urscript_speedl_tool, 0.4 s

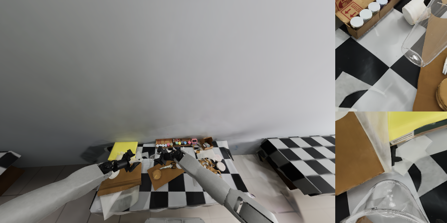R -91 790 355, -84 51 20, 28 10 95, 58. L -239 744 319, 60 58 54, 66 1 -75, 79. Base. Camera 973, 0 64 77, 100 0 0

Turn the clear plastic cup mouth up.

speedl(in_tool([-0.016, 0.041, 0.066, -0.14, -0.67, 0.04]), a=5) # right
rq_move(95) # right
speedl(in_tool([0.001, 0.001, 0.000, -0.01, 0.00, 0.01]), a=5) # left
rq_move(29) # left
set_base([0.000, 0.000, 0.000])
